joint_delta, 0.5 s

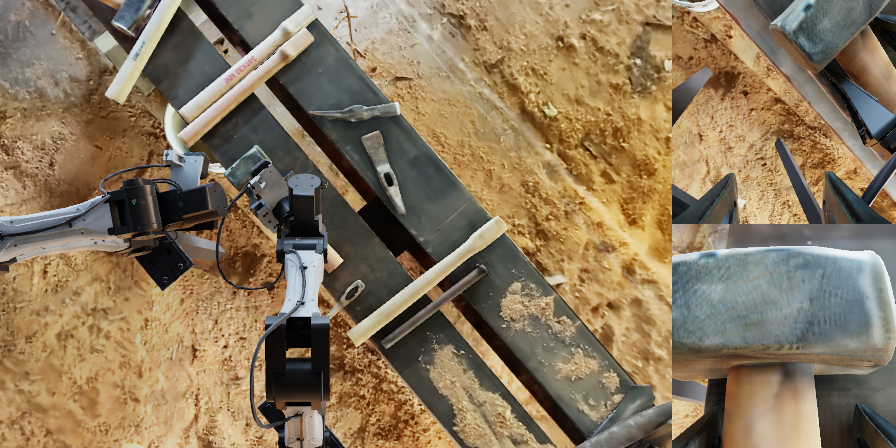R joints 50 121 65 5 -29 -30, 246 173 13, -2 74 -68, 100 2 -1, 61. L joints -28 46 39 -69 -5 -78, 135 194 114, 26 -4 -97, 74 -63 22, 42. Camera 234 -55 1362, 5 6 -100, 77 -64 0

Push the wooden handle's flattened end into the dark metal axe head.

R499434529404502502498 L500500500500500500499
